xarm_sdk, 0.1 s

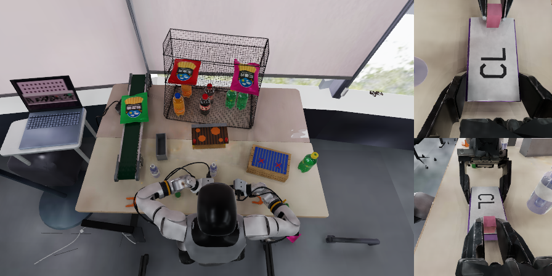R 207 -64 42, 7 90 -42, 100 -7 2, 14. L 211 5 15, -4 -67 -74, -100 5 0, 56. Camera -146 44 1126, 51 -2 -86, -1 -100 2
right.set_servo_cartesian([206.6, -64.1, 41.9, 177.7, -64.8, 88.0])
right.set_gripper_position(146)
left.set_servo_cartesian([211.2, 4.5, 14.5, 179.9, -42.4, -93.0])
left.set_gripper_position(583)

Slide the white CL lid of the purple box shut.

right.set_servo_cartesian([204.0, -61.8, 41.0, 178.6, -64.9, 87.3])
right.set_gripper_position(0)
left.set_servo_cartesian([209.8, 4.1, 15.2, 180.0, -42.6, -93.4])
left.set_gripper_position(222)
